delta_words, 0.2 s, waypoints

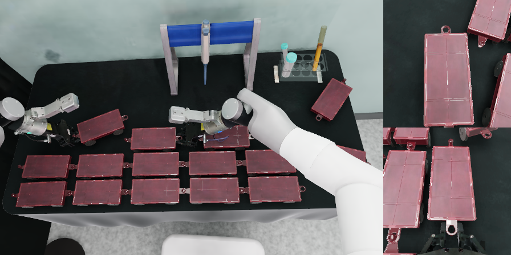R -96 849 331, -71 70 0, 0 -1 100, 18. L -455 832 340, 32 94 13, 37 0 -93, 16. Camera 886, -6 92 40, 100 7 0

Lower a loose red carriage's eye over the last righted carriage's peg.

R right 0 close 18 L left 9 up 1 near 5 cw 8 close 16
